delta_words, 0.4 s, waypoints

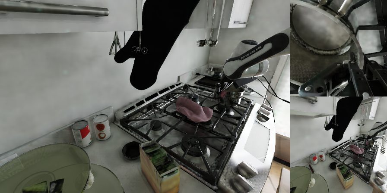R 475 375 835, -2 91 41, -90 16 -41, 12. Camera 503, -1 43 90, 100 1 0

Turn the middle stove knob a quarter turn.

R right 1 down 2 near 2 tipnear 1 open 29
